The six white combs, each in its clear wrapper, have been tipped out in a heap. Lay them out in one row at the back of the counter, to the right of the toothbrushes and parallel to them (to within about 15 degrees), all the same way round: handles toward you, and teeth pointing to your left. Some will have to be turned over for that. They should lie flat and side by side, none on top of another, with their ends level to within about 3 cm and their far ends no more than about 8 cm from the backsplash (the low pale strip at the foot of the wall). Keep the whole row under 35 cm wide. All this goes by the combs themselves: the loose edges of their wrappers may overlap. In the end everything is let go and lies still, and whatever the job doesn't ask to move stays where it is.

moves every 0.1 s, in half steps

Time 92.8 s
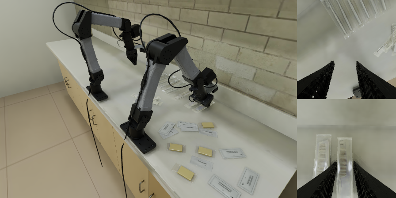C534 R580642442545582534561500421042 L476609513524597501509499400055

R496478499
R496450499
R479408501498500506500
R465366503498502506500
R420372509497508508500
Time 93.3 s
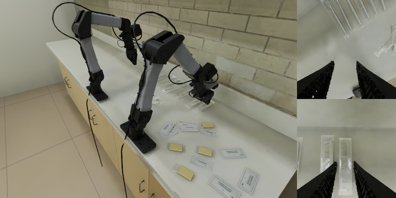C534 R578633442543584533561499421042 L476609513524597502509499400055

R373408513495514514500
R330460511489520524500
R317498495484526533500
R319508482480532535500
R327500478481536531500
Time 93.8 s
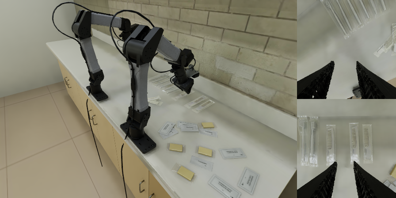C534 R549624450535590527559501419042 L476609513524597502509499400055

R329492476484536528500
R331492473482538527500
R332492469482540527505
R338492468480540525505
R341490473482540524505
